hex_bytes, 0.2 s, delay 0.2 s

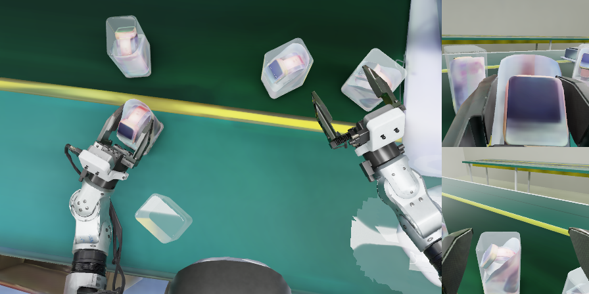R 157 676 199, -45 0 89, 89 2 45, 81. L -174 761 171, 49 -19 85, 86 -1 -51, 48. Camera 874, -4 99 15, 100 4 0

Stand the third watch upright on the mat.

8008008008008008000027D68077FC80080080097E
